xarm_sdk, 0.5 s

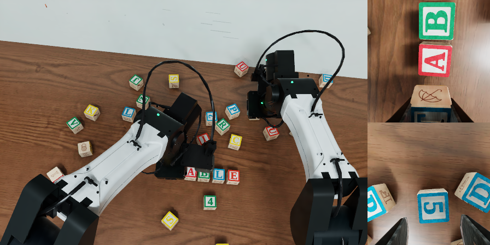R 575 -171 62, 39 5 -92, 13 -99 0, 45. L 382 33 58, 6 -16 -98, -100 -4 -5, 29. Camera 134 9 777, 46 3 -89, 11 -99 3
right.set_servo_cartesian([574.7, -170.8, 61.6, -179.9, -22.9, 7.6])
right.set_gripper_position(411)
left.set_servo_cartesian([382.5, 32.5, 57.9, -177.0, -9.6, -88.4])
left.set_gripper_position(270)

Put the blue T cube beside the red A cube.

right.set_servo_cartesian([574.1, -171.1, 25.0, -179.6, -20.6, 8.0])
right.set_gripper_position(413)
left.set_servo_cartesian([379.3, 33.0, 25.7, -180.0, -7.7, -87.9])
left.set_gripper_position(171)
